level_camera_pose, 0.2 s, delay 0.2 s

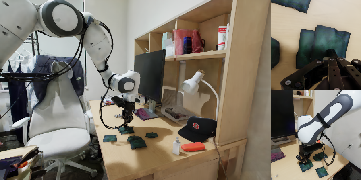R -55 360 790, -14 99 1, -46 -8 89, 0. Camera 390, 0 16 99, 100 -2 0
R486590448486599501454492589000

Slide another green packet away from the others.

R481594450487599503454491588000
